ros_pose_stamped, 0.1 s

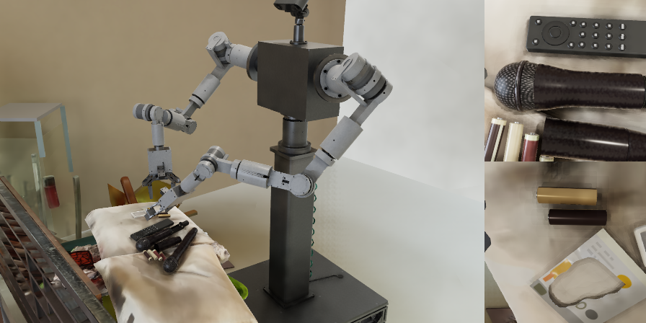R 550 -202 171, -1 0 -100, 95 -30 -1, 74. L 640 -37 188, 25 -69 -68, -94 -33 0, 74. Base. Camera 1170 1427 947, -49 -80 -34, -85 52 0
right_pose: {position: {x: 0.5498, y: -0.2016, z: 0.1708}, orientation: {x: -0.807, y: -0.590, z: 0.003, w: 0.001}}
right_gripper: {position: 0.0742}
left_pose: {position: {x: 0.6396, y: -0.0373, z: 0.1882}, orientation: {x: 0.747, y: -0.530, z: 0.328, w: 0.231}}
left_gripper: {position: 0.0742}
base: {forward: 0.0000, left: 0.0000, turn_left: 0.000}

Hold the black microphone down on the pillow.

right_pose: {position: {x: 0.5500, y: -0.2015, z: 0.1700}, orientation: {x: -0.807, y: -0.590, z: 0.003, w: 0.001}}
left_pose: {position: {x: 0.6405, y: -0.0372, z: 0.1877}, orientation: {x: 0.747, y: -0.529, z: 0.329, w: 0.231}}
